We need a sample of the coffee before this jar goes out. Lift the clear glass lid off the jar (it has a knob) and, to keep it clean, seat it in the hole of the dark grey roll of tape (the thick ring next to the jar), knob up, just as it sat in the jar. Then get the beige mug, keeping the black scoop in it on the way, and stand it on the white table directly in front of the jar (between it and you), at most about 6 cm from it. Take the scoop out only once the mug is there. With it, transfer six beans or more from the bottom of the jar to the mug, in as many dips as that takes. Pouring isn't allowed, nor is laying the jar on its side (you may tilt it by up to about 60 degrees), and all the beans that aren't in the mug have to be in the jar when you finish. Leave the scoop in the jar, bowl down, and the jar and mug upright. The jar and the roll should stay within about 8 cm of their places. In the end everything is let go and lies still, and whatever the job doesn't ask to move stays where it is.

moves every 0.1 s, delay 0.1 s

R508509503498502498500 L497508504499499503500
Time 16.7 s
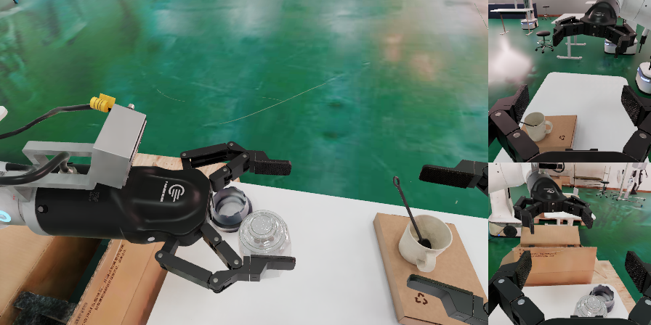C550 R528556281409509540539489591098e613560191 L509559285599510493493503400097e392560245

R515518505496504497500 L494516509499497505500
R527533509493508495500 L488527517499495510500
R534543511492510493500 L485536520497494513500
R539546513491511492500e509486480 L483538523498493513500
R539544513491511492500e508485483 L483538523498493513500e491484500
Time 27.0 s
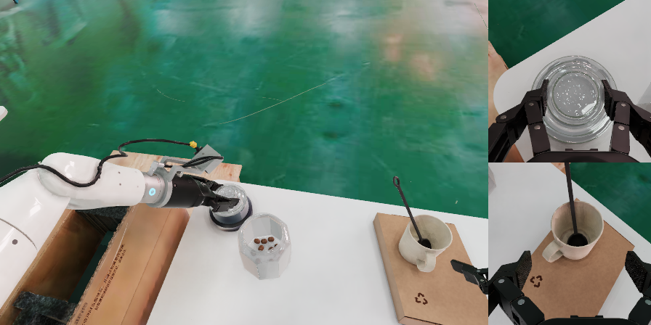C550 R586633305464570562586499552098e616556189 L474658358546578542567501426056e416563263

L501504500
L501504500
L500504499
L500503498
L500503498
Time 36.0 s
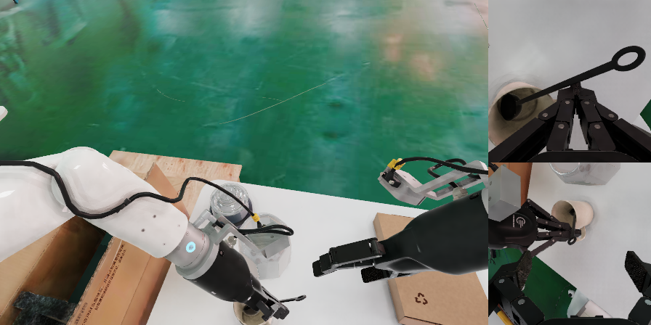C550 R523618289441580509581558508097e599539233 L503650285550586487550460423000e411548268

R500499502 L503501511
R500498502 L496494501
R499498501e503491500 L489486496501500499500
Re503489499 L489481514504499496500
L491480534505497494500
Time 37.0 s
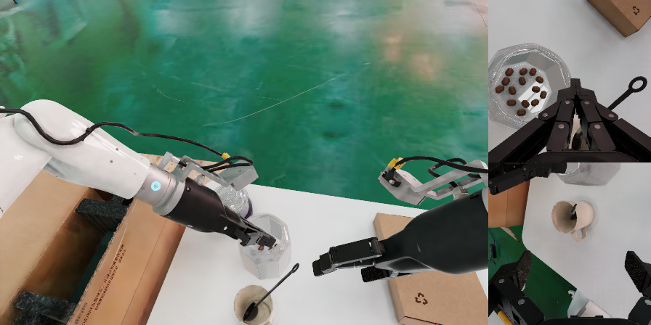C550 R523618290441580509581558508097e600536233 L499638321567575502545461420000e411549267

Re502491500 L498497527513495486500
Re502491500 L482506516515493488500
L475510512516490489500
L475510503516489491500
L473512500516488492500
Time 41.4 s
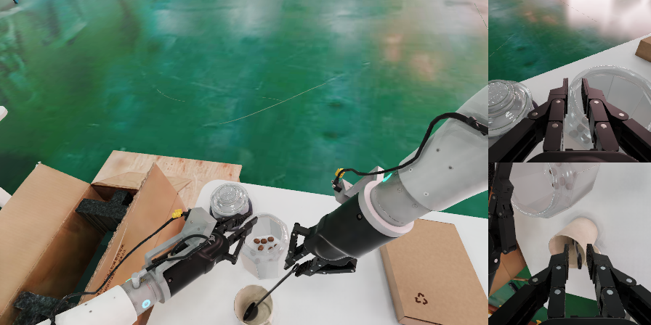C550 R509637300455589505581543460011e576534249 L490644333567533566570500429011e402586219

L499502499499500500493
R503491500500501500500 L506498499501507503493
R507482500500502500500 L512493500503515506493
R515479502501500502498 L517487500505518509493
R518480501501498505498 L520481501507518511494
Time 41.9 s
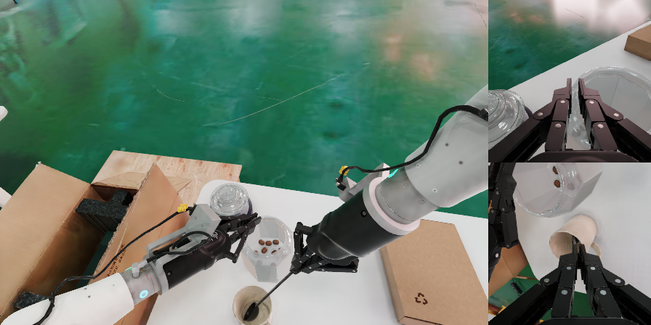C550 R510633299455589504581543459003e580533247 L493644332573536558560505420007e401583226

R518471497508492508498 L524481499508518513494
R514460494515485511498 L525482500508517514494
R526464480528487517498 L526484499508516515494
R538474465538492523498 L526486499508515515494
R549479466541484513498e572537385 L526489498508515516494
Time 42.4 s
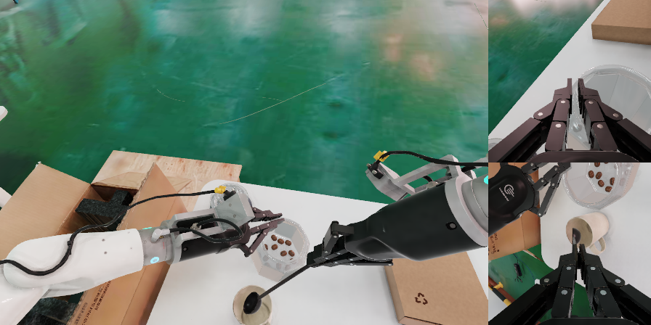C550 R517618294435574517574566493003e600535232 L507640328578550538530524408006e400570245

R554476481541480498498e536512424 L526491497507514516495
R541467492541474490498e517498459 L525493497507513516495
R538474486537472486498 L526495495506513517495
R536481482536474487498 L526497494506513517495
R537486480537477489498 L526498494506512517495
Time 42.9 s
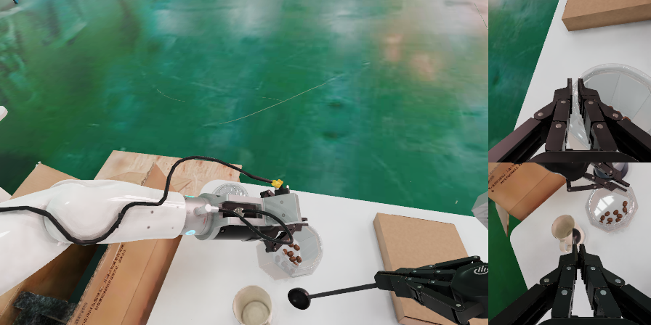C550 R538606283428561533562536569003e619543198 L519639324567569526501535406006e408556263

R536500484537482488498 L525502493504510516495
R533507492539485487498 L524505492504510516495
R523512500538481482498 L520508492503508514495
R515513506538477477498 L516510491502507513495
R507511508532478479498 L511510492501505510495
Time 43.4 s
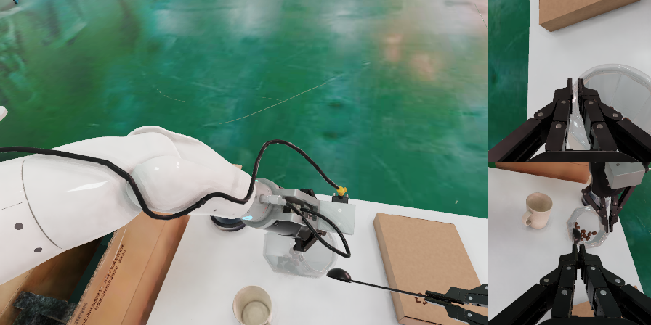C550 R551607278429555545528464589003e621544181 L530641322551583523477538410006e428548275

R503511506525480482498 L507509493500504509495
R501506504513489490498 L501507495499502506495
R500502502502498498498 L498505496
L496504497
R501498501 L495504497
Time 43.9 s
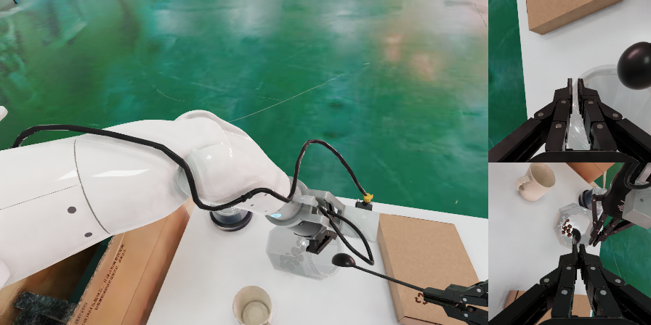C550 R552611280431556545499437578003e620547181 L533643320544587521470537412006e439545278

R501498501 L495504497
R501499501 L495504497
R501499502 L495504498
L496503499
L498502500
hold
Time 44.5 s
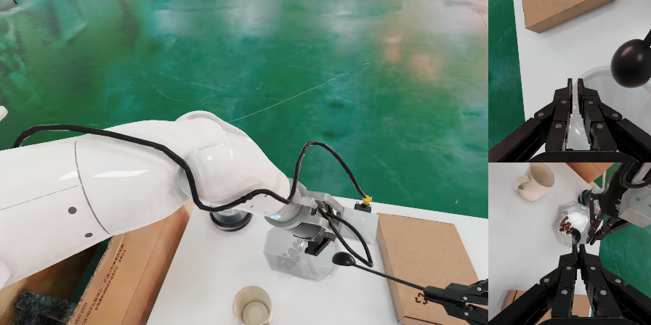C550 R552611280431556545499437578003e620547182 L532644319543588520469536412006e439545278

hold
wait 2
R492502504504494494498 L500500500
R484504509508487489498
R478514515512483487498
R478525519514482487498
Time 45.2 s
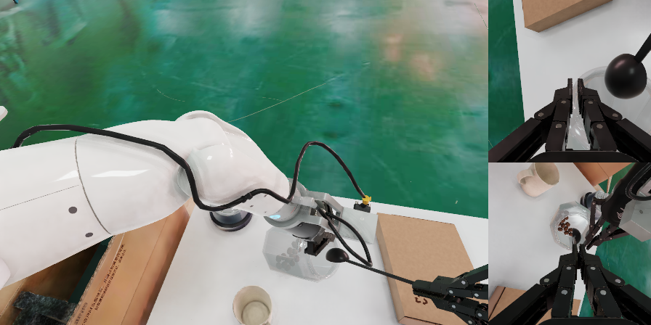C550 R548612283431560542483431571003e619548188 L532644320543588520469536412006e439545278

R483531526513480490498
R488530533512479494498
R482527532505488498498
R475524527499496501498
R480518519
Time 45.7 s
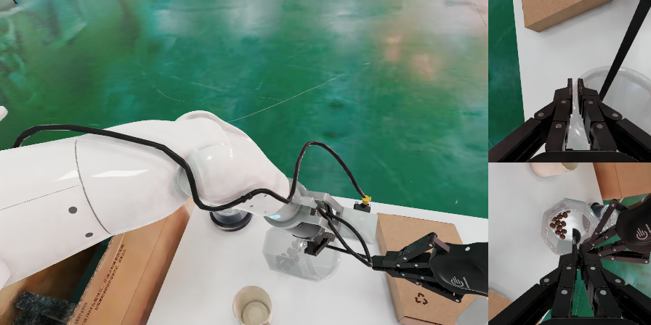C550 R541626298429561533456424547003e609556211 L532644320543588520469536412006e439545278

R487514511
R494511507
R497509505
R501507503491508505498
R504505501483517510498
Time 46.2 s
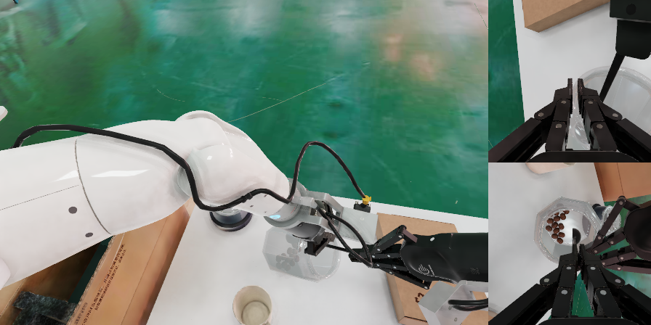C550 R536632303428561532459424551003e603559219 L532644320543588520469536412006e439545278

R504505499474525516498
R505506498468531521498
R506507498467533521498
R506507496467533520498
R506508495466533521498
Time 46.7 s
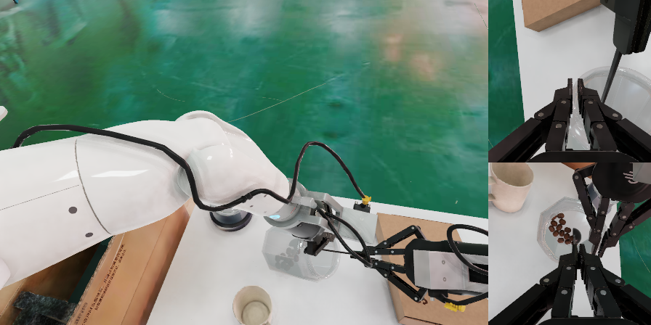C550 R537633304426555540519460590003e604562213 L532644320543588520469536412006e439545278

R505508494466534521498
R504509492466534523498
R504511487465534525498
R505513485466532527498
R504511486468531528498
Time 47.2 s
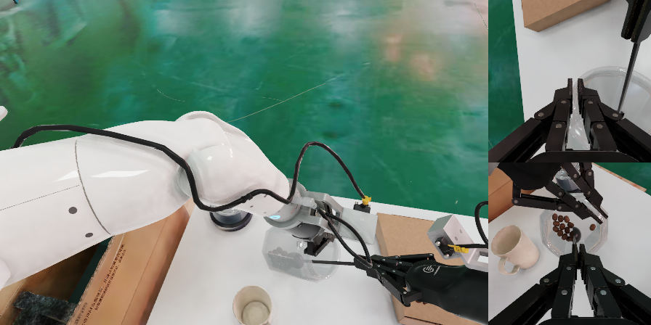C550 R539636301431551551572537559003e609565199 L532644319543588520469536412006e439545278

R503512488466531529498
R501510489465529530498
R497508490471523527498
R496507492477519524498
R495505496487513520498
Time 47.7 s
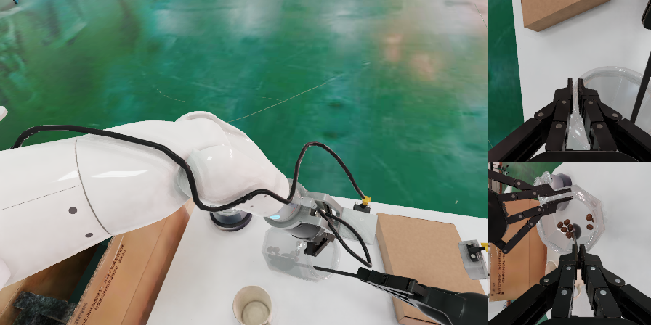C550 R540640297433547558549586486003e610567190 L532644319543588520469535412006e439545278

R494504498497508515498
R497498502503505510498
R501495506505502505498
R512486507492501500498
R520477505480501496498 Le499495501
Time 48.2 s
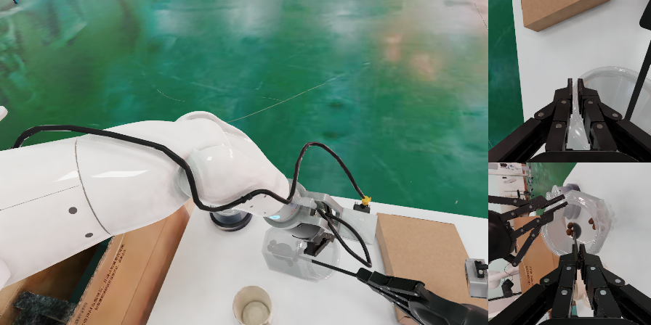C550 R539641298432540561528592471003e608569190 L532644319543588520469535412006e439545278

R530463507495492480498 Le499495501
R529461503509484470498
R530474496507489485498
R536489490500497502498
R535507482496502513498
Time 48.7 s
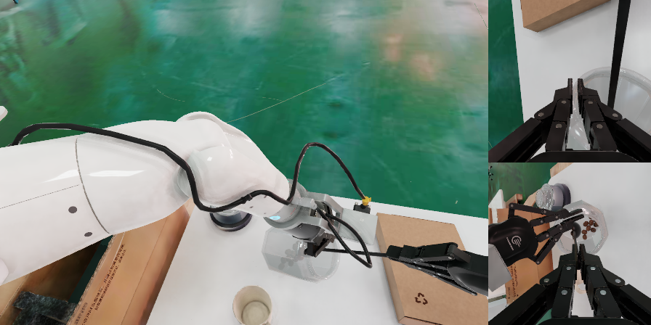C550 R553625299436556552554581478003e617551195 L532644319543588520469535412005e439544278

R526509483499503519498
R515509481499505516498
R507501482502505511498e493519491
R504501489501503505498
R502501496
